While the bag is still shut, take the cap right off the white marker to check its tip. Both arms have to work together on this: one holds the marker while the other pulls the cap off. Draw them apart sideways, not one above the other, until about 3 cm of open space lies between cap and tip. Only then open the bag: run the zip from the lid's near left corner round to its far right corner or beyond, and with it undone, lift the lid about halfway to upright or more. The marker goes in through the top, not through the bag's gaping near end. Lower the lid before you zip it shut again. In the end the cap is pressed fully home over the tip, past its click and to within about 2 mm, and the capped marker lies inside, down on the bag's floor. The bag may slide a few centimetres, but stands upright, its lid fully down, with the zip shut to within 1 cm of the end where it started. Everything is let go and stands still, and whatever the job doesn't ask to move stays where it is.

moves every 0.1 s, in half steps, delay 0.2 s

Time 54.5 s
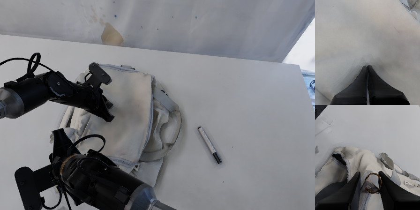C557 R437619284440575528472447580027 L457630333536587534569500427000

R537494489 L496526488494502503500
R546494493 L496526488494502503500
R557492506502504502490 L496526488492500503500
R567492514502510502490 L496524488494500503500
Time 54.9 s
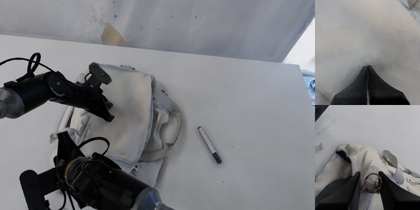C557 R441621281441576528471448580027 L457631333536587534569499427000

R573494517499516504490 L496524488494502503500
R575494515495522505490 L496524488494502503500
R572492512487530508490 L494524489494502503500
R570492508479536511490 L494524489494500503500
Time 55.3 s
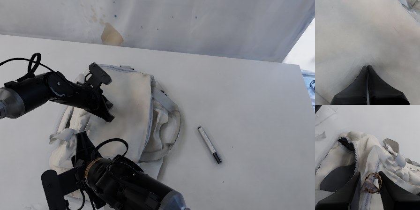C557 R452620283442576531476448582027 L457631333536587533569499427000

R566492506476540514490 L494524489494500503500
R564492507474542514490 L496524488494500503500
R561494503472544514490 L494524489494502503500
R559498499472544514490 L496524488494502503500
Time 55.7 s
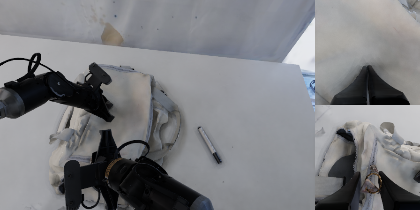C557 R461619284444576533496457590026 L457631333536587533569499427000

R560510493471544512490 L496524488494502503500
R559520487471542512490 L494524489494500503500
R565530488471544512490 L496524488494500503500
R570534492474544514490 L496524488494500503500
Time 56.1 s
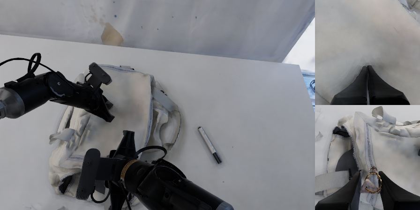C557 R469621283446577534520473594026 L457631333536587533569499427000

R572532506478546513490 L496524488494502503500
R569530516480546513490 L496524488494502503500
R559526530482546515490 L494524489494502503500
R552524539482546515490 L494524489494500503500
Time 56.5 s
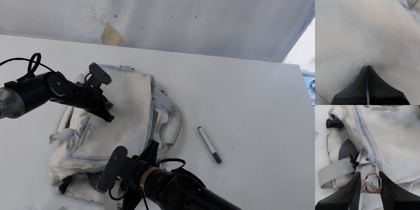C557 R479626282449578536544487589026 L457631333536587533569499427000

R545514546482546515490 L494524489494500503500
R542510550482548515490 L496524488494500503500
R538506555482548515490 L496524488494502503500
R533500560482548517490 L496524488494502503500
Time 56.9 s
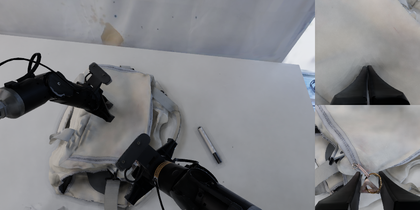C557 R485628289452578541565499576026 L457631333536587533569499427000

R530496564484546516490 L494524489494502503500
R529500562484546516490 L496524488494500503500
R530504564482546517490 L496524488494500503500
R530504566485548518490 L496524488494500503500
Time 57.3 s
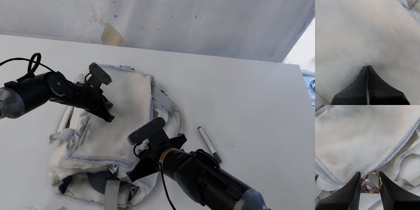C557 R489628298456577546581512557026 L457631333536587533569499427000

R528506579487546518490 L494524489494502503500
R525506587487548520490 L496524488494502503500
R522502567494532513490 L494524489494502503500
R522500567494534515490 L494524489494500503500
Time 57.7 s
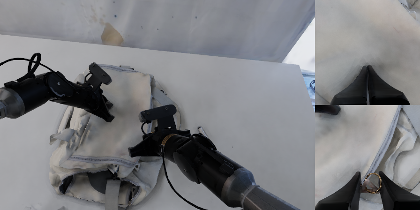C557 R491630309460577549591525534026 L457631334536587534569500427000

R522500578494536517490 L496524488494500503500
R522498594495540519490 L496524488492500503500
R523496600497538519490 L496524488494502503500
R520492580500528514490 L496524488494502503500
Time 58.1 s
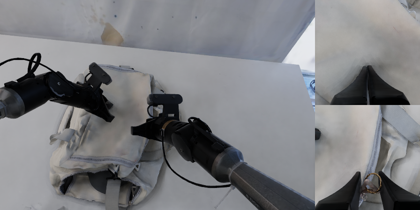C557 R493632320463576553593534515026 L457631334536587534569500427000

R520490580505520507490 L496524488492502503500
R519488584507514503490 L496524488492500503500
R517488588508512503490 L496524488494500503500
R518482592510508501490 L496524486494502503500
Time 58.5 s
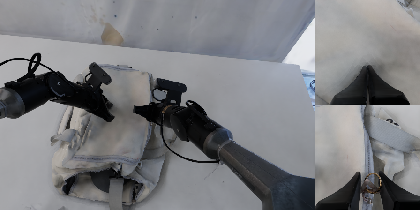C557 R493633333465574557591540504026 L457631334536587534569500427000

R516476597514506498490 L496524488494502503500
R515474591514502496490 L496524486494502503500
R517466590521494491490 L496524486492502503500
R520458592528486484490 L496524486492502503500
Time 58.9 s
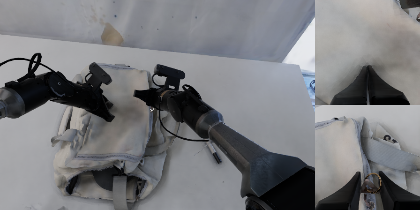C557 R493632346466572561591541502026 L457631334536587534569500428000

R521462572524488486490 L496522486492502503500
R521460572524488482490 L496522486494502503500
R524458577523486480490 L496522486494502503500
R512458581525482478490 L496522488494502503500
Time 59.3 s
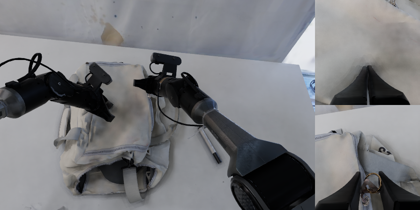C557 R492630357466568565593534514026 L457631334536587533569499428000

R503460578523482476490 L496520488494500503500
R487460565523482480490 L496520486494500503500
R475460552521480481490 L496522486494502503500
R463460538523476480490 L496520486494502503500
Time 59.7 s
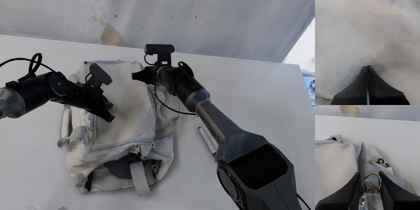C557 R489629368465565567594522527026 L457631334536587533569499428000

R451462527525474480490 L496520486494502503500
R444462518526476486490 L496522486494502503500
R441466511525480490490 L496522486494502503500
R438464503526482496490 L496522486494502503500
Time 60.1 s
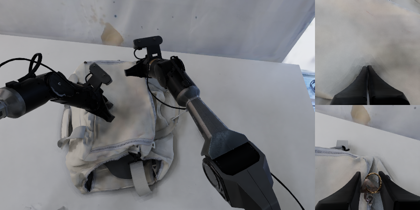C557 R481626373461561569590510542026 L457631334536587533569499428000

R435462497524484498490 L496522488494502503500
R451462497520488501490 L496520488494502503500
R469464498514494502490 L496520486494500503500
R486464502512498502490 L496520486494502503500
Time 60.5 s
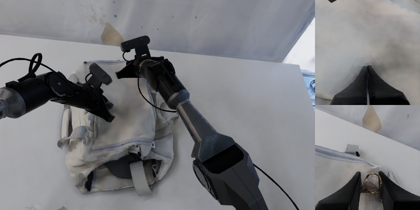C557 R473626373457556571587504550026 L457631334536587533569499428000

R494466503510498502524 L496520488494502503500
R494468503508500503524 L496520488494502503500
R494470501508500501519 L496520488494502503500
R498476500 L496518488494502503500
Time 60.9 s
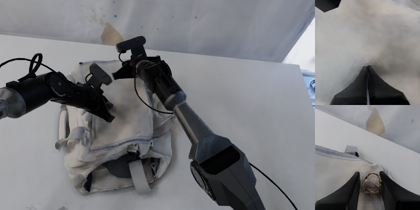C557 R471624374456554572586503550046 L457631334536587533569499427000

R500480500 L496520488494502503500
R502482502 L496520486494502503500
R502488500 L496520486494502503500
R512482486500500500535 L496512488494502503500
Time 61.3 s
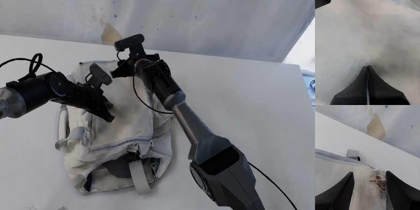C557 R471622374455552573586502551048 L457631334536587533569499427000

R519478475500500500535 L496506488494502503500
R520470471502500500521 L496502486
R516464473 L497498490
R513468478 L497496490
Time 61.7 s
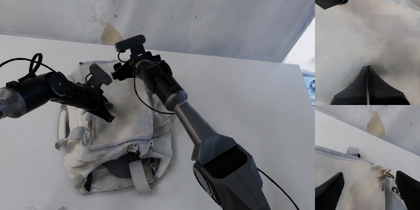C557 R472621371456553572586503551083 L457631333535588533569499427000

R512474482 L497494492
R512480484 L497494494
R512482486 L497492494
R510482486 L497490494
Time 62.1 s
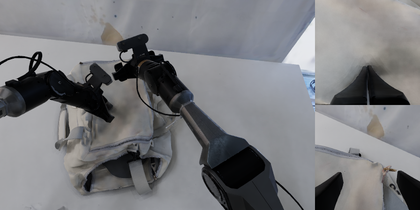C557 R474618368456552573586503551083 L457631333535588531568498427000

R510482484 L497490494
R506484489 L497492496
R505486493 L497494496
R504488497 L497494496
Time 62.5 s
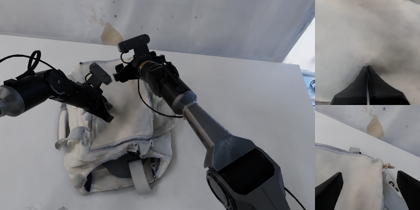C557 R475616366456552573586502551083 L457630332535589530568498427000

R504492497 L497496496
R504492497 L497496496
R504492497 L497496496
R504492497 L497496496
R503492495 L497496496
R501490496 L498498498
R502490498
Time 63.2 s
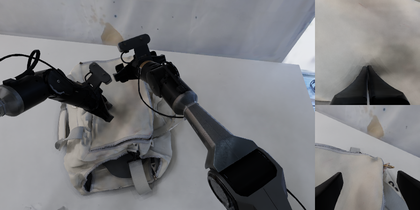C557 R475616366456552573586502551083 L457629332535589531568498427000

R504490497
R504490497
R504490497
R515496504499506508488 L500506498
R526502510499512518488 L499514496
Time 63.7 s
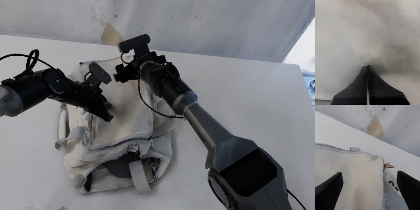C557 R475616366456552573586502551083 L457629332535588531568498427000

R522504511500512516493 L499512496
R529506516499514518485 L497516496
R531504518498514516486 L499520496
R533504517500514516493 L499522496
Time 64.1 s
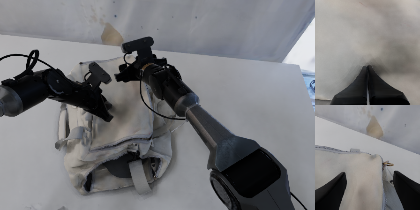C557 R477618366455549574588509547065 L457629332535588531568498427000

R526500512500512512500 L499520496
R524500511500510512486 L499520496
R522500511500510512486 L501522496
R526500512501510510493 L501524496
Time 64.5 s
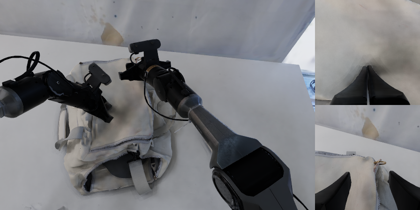C557 R479619368456547577589516542052 L456630332535588531568499427000

R526502512500512512500 L501524496
R526502512500510512500 L501524496
R522498509499508508500 L501524496
R517496508 L501522496
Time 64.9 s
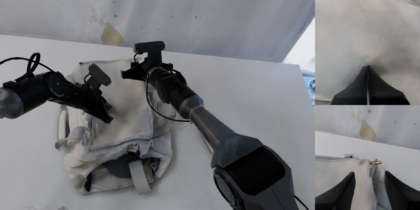C557 R481620369457544579590522538045 L456631332535588532568499427000

R513496504 L501522494
R513496504 L501522494
R513496504 L501522496
R513496504 L501520496
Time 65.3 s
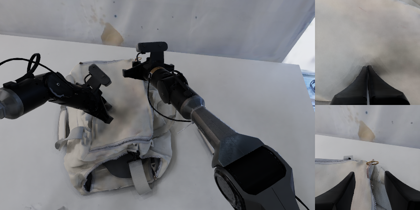C557 R482620369457544579590524536045 L456631332535588532568500427000

R513496504 L501520496
R513496504 L501522494
R513496504 L501520494
R510496502 L501520496
R506498501 L501520496
L501520494
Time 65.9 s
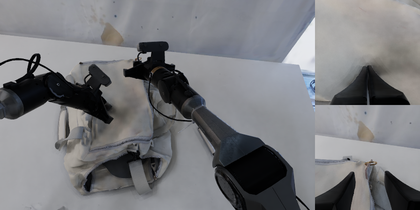C557 R483620370457544579590524535045 L456631332535588532568500427000

L501520496
L501520496
L501520494
L501520494
L501520496
R489510524 L501522496
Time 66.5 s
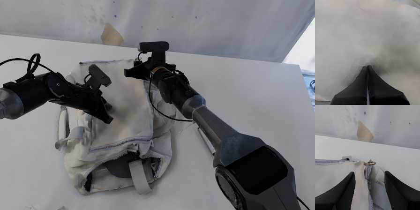C557 R483620370458544579590523536045 L456631332535588532568500427000

R477522548 L501524496
R472530555 L501524494
R476540546 L501524494
R481540535495500497500 L501524496
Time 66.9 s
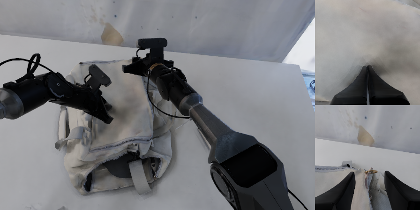C557 R481620376457541581590524536045 L456631332535588532568500427000

R482534531 L501522496
R488524518 L501522496
R493518507 L501522496
R496514499496498499460 L501522496
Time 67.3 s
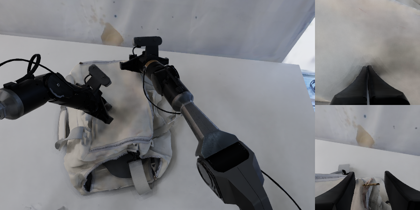C557 R478624382458541581590523536045 L456631332535588532568500427000

R498510498496498499460 L501522496
R498510498496500499470 L501520494
R498510498496500499478 L501516494
R498512498496500499478 L499514494
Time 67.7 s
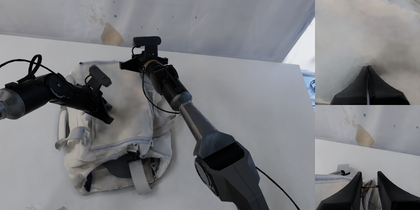C557 R478625382458542580590523536023 L456632332535588532569499427000

R498510498498500498478 L499514494
R502508486493498495490 L499514494
R508506475490496489490 L499514494
R513502466488494486490 L497496494
